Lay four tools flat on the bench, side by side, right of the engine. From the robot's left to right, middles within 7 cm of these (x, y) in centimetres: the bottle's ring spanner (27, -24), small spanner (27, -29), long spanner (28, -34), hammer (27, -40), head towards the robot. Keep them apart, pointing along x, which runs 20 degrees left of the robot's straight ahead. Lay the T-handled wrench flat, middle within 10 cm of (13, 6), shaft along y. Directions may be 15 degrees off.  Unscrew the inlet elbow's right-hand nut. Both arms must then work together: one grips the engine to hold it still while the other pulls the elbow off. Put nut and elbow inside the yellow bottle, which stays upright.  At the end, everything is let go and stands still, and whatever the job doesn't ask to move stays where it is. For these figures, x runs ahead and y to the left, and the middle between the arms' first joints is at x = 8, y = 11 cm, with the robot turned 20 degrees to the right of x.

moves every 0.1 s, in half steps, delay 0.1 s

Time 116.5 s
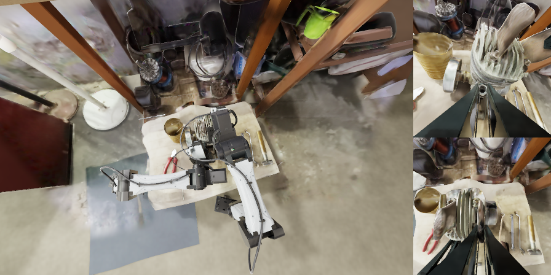C575 R513651305489584553598499521011 L496671288499548587594470517016

R496498499 L504498501
R496498499 L503498502
R496498499
R497498500
hold
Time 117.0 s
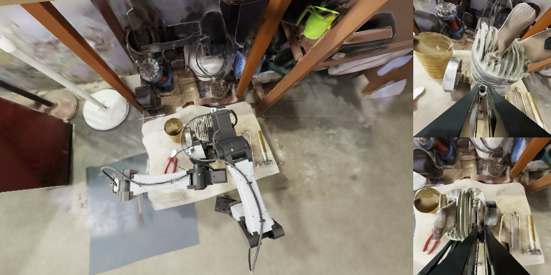C575 R513651305489584553598499521011 L496671288499549587594470518016

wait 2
L502500487
L505502474500500500490
L505502474
L509500464
L511500456
L512502448498506499490
